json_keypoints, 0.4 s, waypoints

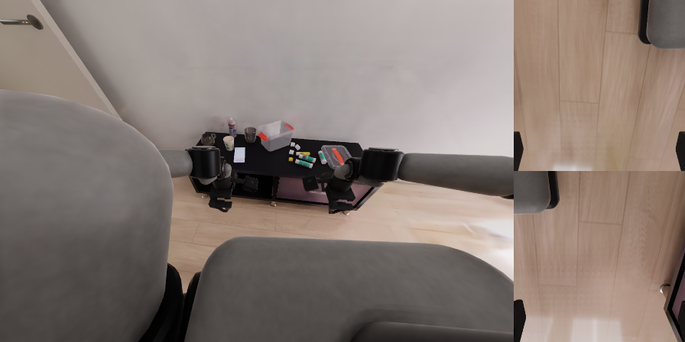R 352 -184 187, 2 -1 -100, 100 -2 2, 89. L 347 176 181, 1 0 -100, -100 1 -1, 89. Base. Camera 61 60 623, 70 2 -72, 4 -100 0
{"right": {"points": [349.4, -183.5, 306.9, 297.3, -183.2, 185.7, 406.7, -185.1, 188.1]}, "left": {"points": [345.5, 176.6, 300.7, 292.2, 176.8, 180.1, 401.1, 175.7, 181.2]}, "base": [0.0, 0.0, 0.000]}

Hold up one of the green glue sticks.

{"base": [5.9, 0.0, -0.001]}
